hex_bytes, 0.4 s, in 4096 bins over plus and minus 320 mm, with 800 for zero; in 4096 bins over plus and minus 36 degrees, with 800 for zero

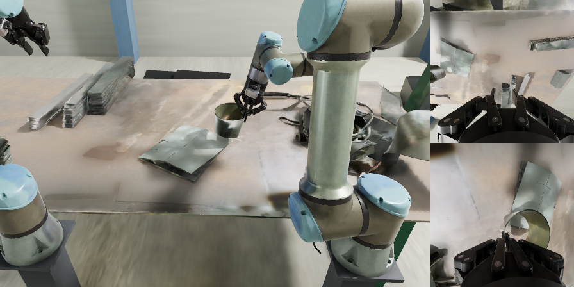R 111 604 1063, -22 97 9, -93 -24 28, 4. L -531 310 950, 3 89 46, -100 1 5, 45. Camera 729, 0 56 83, 100 0 0

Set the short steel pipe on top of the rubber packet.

A9597386F72D7969F0FFE8008008008008008007DC
